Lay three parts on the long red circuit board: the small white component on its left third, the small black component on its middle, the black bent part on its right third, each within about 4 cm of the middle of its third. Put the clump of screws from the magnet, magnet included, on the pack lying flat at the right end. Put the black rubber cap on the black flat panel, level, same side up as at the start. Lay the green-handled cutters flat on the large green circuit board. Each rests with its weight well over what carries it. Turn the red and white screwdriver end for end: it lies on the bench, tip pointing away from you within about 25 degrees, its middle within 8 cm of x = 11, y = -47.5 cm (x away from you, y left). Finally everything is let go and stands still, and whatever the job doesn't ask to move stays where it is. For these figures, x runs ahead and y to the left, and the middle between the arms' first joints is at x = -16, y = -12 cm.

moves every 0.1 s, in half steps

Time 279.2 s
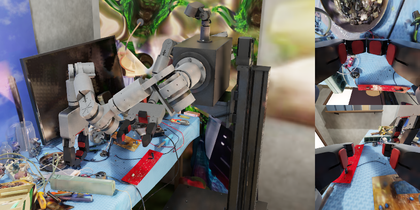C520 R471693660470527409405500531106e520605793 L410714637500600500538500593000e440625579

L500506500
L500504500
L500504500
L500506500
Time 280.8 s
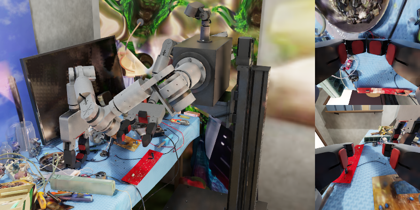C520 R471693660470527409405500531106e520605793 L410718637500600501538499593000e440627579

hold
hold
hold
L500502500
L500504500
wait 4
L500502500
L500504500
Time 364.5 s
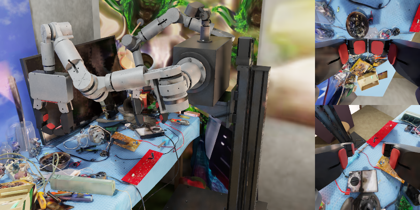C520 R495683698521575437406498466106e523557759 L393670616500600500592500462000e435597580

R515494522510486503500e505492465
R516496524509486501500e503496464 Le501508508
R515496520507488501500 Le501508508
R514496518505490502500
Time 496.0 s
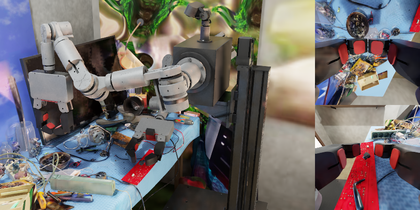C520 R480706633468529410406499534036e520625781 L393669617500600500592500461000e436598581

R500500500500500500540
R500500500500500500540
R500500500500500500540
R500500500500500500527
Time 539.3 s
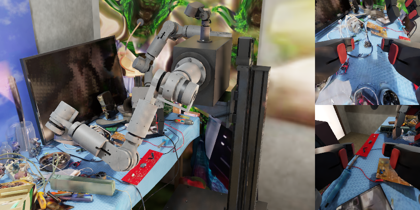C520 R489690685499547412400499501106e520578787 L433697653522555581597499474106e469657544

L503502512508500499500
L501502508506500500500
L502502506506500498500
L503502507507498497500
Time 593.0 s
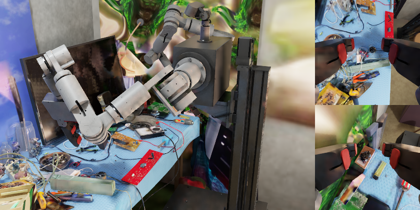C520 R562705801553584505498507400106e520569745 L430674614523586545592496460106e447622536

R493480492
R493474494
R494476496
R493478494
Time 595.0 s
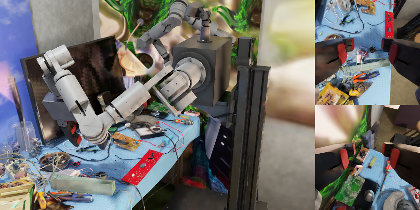C520 R554683796554584501495504400106e525558742 L430674614523586545592496460106e447622536

hold
hold
hold
R492500490500504500500 L496504510500498500500
R486498482500506500500 L489508522504498498500
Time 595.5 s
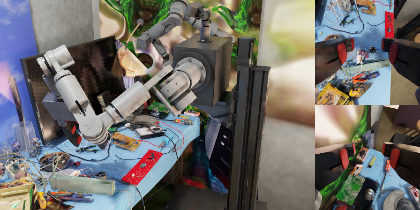C520 R552682795554584500493505400106e525558742 L430675615523586545592496461106e447622536

R485498478498506501500 L488510524506498498500
R485498478499506503500 L490510523504498500500
R485498478499506503500 L488510524504498500500
R484498476498506501500 L488510524506496498500
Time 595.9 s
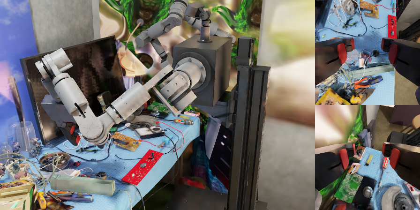C520 R549682790553585497489503401106e525558742 L427677620523584549593496462106e447624538

R484498476501506502500 L488510524506496498500
R485498480501506502500 L491510521
R486498482498506501500 L490508519504498500500
R485498478498506501500 L489508522506498500500
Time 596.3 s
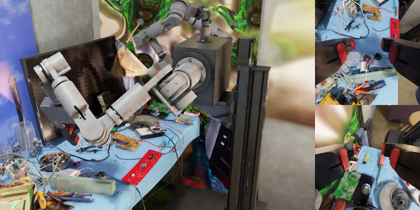C520 R546681786552586494484503401106e526558741 L425678625523582552593497464106e447627539

R485498478499506503500 L488510524506498498500
R485498478 L488510524506498498500
R484498476499506503500 L489510526
R482498477499506503500e505490507 L491512525504498500500
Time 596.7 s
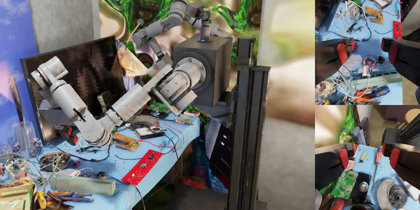C520 R543681781550586492480502402106e526558741 L423681630523580556594497465106e447629542

R482498477500506500500e504488509 L488510524506498500500
R485498480500506500500 L489510520
R486498482499506503500 L489508522504498498500
R485498478499506503500 L490510523506498500500
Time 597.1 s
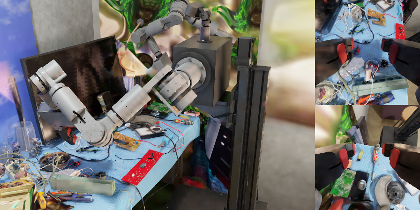C520 R539680777549587489476502403106e527556742 L420682635523578559594498466106e447631543

R484498476499506503500 L488510524506496500500
R485498478499506503500 L490510523506496498500
R485498478498506501500 L488510524506498498500
R485498478500506500500 L488510524504498500500
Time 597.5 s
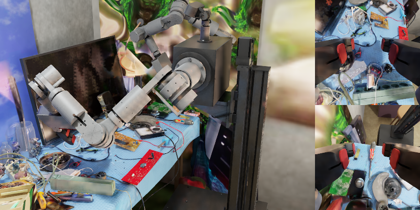C520 R536680772547587486471501404106e527556742 L418685640522575562595498468106e448633545

R482498477501506502500 L489510526504498500500
R485500480e506488509 L491510521504498498500
R488500481498504501500e505488513 L490510519506498498500
R486498482498506501500 L489510522506498500500
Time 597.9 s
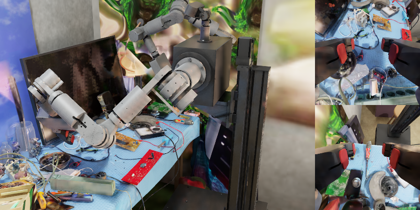C520 R533680767546587484468500405106e527554742 L416687645522573565595499470106e448635547

R485500478499508503500 L489510526506498500500
R486500477499508503500 L488510524
R485500478498506501500 L488510524504498498500
R485498478500506500500 L490510523506498498500
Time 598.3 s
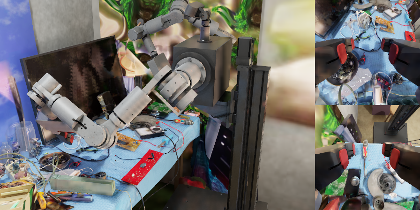C520 R530679763544588481463499407106e528554743 L414689650522570568596499471106e448637550

R485498478500508500500 L489510526506498500500
R488500481498506501500e503492512 L491508521504498500500
R489502483498506501500e500492515 L491508521504498498500
R489500483497508499500 L490510523506498498500
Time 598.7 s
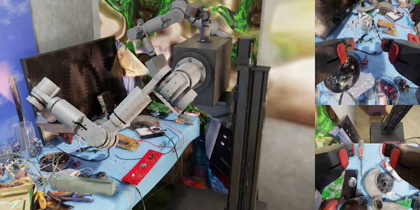C520 R528679759543588478459498409106e528554744 L412691654521568571596499472106e449638552

R488500481497508499500 L488510524506498500500
R490502480499510498500 L488510524506498500500
R490502480498510496500 L488510524506498498500
R488500481497508497500 L488510524506498498500
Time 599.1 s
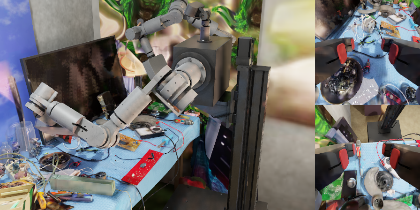C520 R524680755543587475452498412106e526555746 L410693659521564574597499474106e449639555

R490500480497508499500 L489510526504496500500
R491502484497508499500 L489508522504498500500
R491502482497508499500e496500517 L491510521504498498500
R490502480497508499500 L490510523506498498500
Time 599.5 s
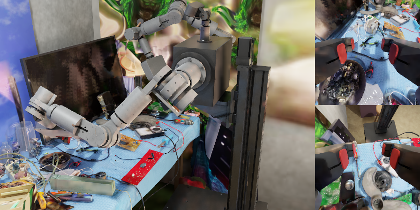C520 R523680752542586471448497415106e526556748 L407696663519562576597499476106e449640557

R489502483499508498500 L488508524506498500500
R489502483498510496500 L488510524506498500500
R490502480497510497500 L488510524504498498500
R490500480497508499500 L488510524504498498500
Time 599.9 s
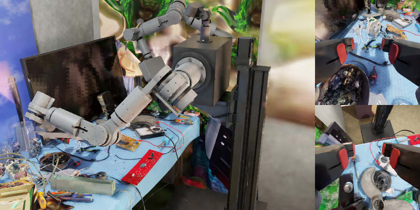C520 R520680748541585467442497419106e525557750 L405698668519559579597499477106e449641560

R488500481497508499500 L487508527506496500500
R491502482497508499500 L489508522506498500500
R490502480497510497500 L496504510
R486502477498510496500
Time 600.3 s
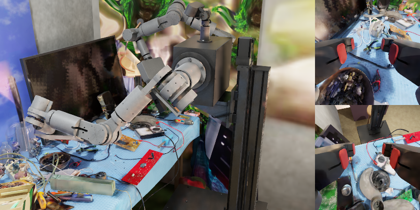C520 R518680744540584463437496423106e524558751 L403700672518556581598500478106e448641563

R486502477499512498500
R488502475497512499500e500496517
R485502474497512497500e498500520
R484502476497512497500
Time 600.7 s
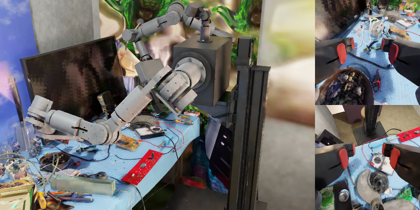C520 R515680738538582457429496429106e523558754 L403700672518556581598500478106e448641563

R486502477497510497500
R486502476497510497500
R487502473497512497500
R488502475497512499500
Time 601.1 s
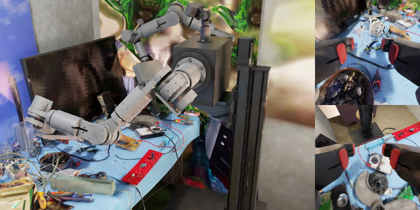C520 R512681734536581453425496434106e522560755 L403700672518556581598500478106e448641563

R486502476497512499500
R486502476497512497500e500498517
R486502476497512497500e499498520
R486502477497510499500
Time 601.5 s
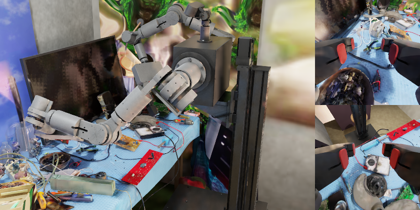C520 R509681728533579448419496442106e522559757 L403700672518556581598500478106e448641563

R484502476497510499500
R486502476497512497500
R486504476497512497500
R486502476497512497500
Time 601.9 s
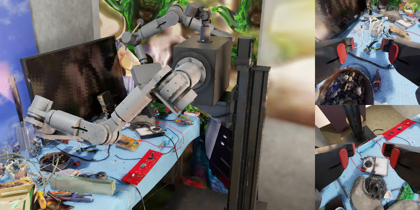C520 R506682723530577444414496449106e522560758 L403700672518556581598500478106e448641563

R486502476497512497500
R486502476497512499500e503494514
R486502476497512499500e503492514
R486502476498510496500
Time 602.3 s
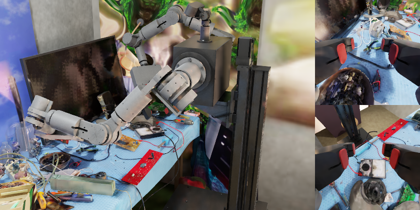C520 R503682718526575439410497457106e522559760 L403700672518556581598500478106e448641563

R486504476498510496500
R488504475497512497500
R488502475497512497500
R485502474496512500500
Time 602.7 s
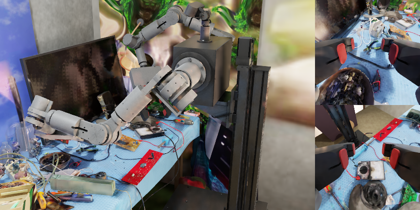C520 R501683714523574437407498464106e522560760 L403700672518556581598500478106e448641563

R486504476496512500500e502496516
R488504475497510497500e502498516
R488504475497510497500
R489504479497510497500
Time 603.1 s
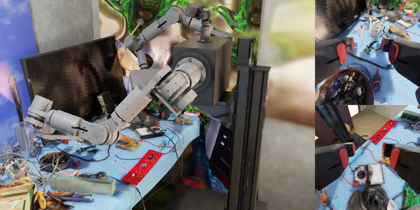C520 R498683708519571432404498472106e522559762 L403700672518556581598500478106e448641563

R488506477495510498500
R488506475491510499500
R489506474489510500500
R489506474491508499500
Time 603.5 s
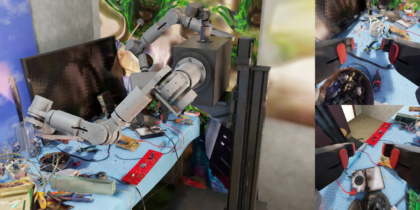C520 R496685702514567427402498479106e522561764 L403700672518556581598500478106e448641563

R489506474490508497500
R492504480491506499500
R494506481491508499500
R491508478491508499500
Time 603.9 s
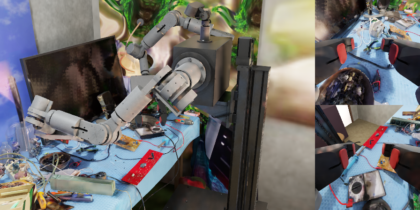C520 R494686698511562423401498484106e520564767 L403700672518556581598500478106e448641563

R492508475490508497500
R492506475491508499500
R492506480493508499500
R492506481493506499500
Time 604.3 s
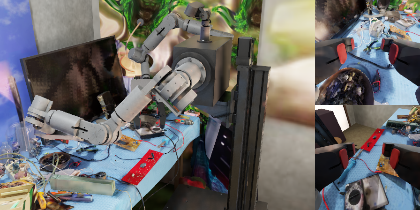C520 R492687693507557418401498490106e519568769 L403700672518556581598500478106e448641563

R496504484494504500500
R497504486496504500500
R495504487496504500500
R495504487496504500500
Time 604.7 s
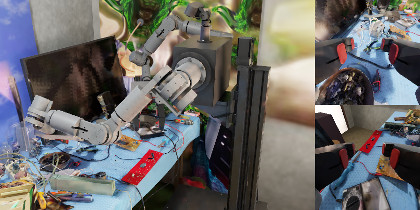C520 R491688690505554416400498493106e518570771 L403700672518556581598500478106e448641563

R497504488496504500500
R498502490496504500500
R496502491496504500500
R497504493
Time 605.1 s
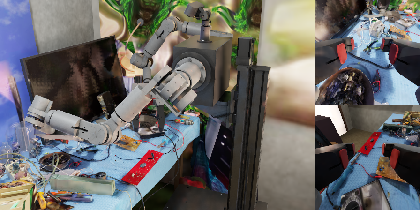C520 R490689688502551414400498496106e518572772 L403700672518556581598500478106e448641563

R497504493497502499500
R497502493
R500502494497502499500
R498502494
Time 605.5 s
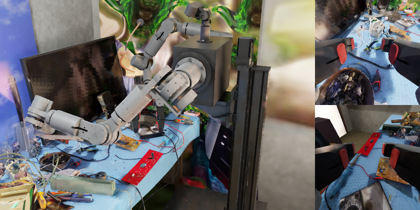C520 R490689687502550413400499497106e518574773 L403700672518556581598500478106e448641563

R498500494498502501500
R498500494
R498502496497502499500
R498502496
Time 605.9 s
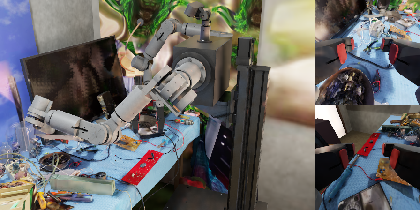C520 R490689686501549413400499498106e517574773 L403700672518556581598500478106e448641563

R498502496
R498500494498502501500
R500500494
R498502496
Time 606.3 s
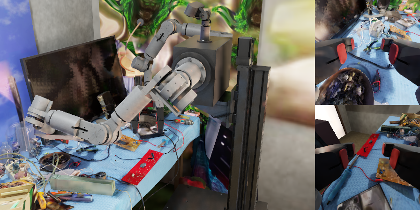C520 R489689685500548412400499500106e517575773 L403700672518556581598500478106e448641563

R498502496498502501500
R500502496
R498500496
hold
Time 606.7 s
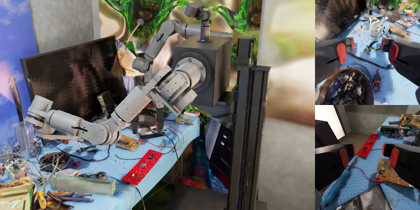C520 R489690684499547412400499501106e517576774 L403700672518556581598500478106e448641563

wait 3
L504506505500498496484
L506512510503498492484
L507516512504498490510
L508516514503498490500
